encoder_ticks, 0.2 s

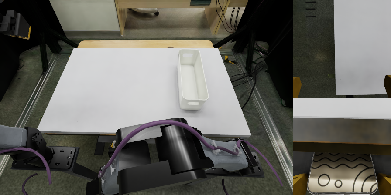R joints 102 139 72 -39 60 108, 74 38 18, 87 4 -49, 5 -100 0, 77. L joints 14 77 97 -84 6 12, 272 358 376, 44 -1 -90, 0 -100 1, 92. Camera -110 -56 625, 56 4 -83, 3 -100 -2
3205,3624,2863,1599,2728,3280,77,2203,2926,3147,1095,2118,2182,92

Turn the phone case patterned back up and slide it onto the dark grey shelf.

3184,3634,2884,1560,2735,3291,36,2203,2926,3147,1095,2118,2182,93
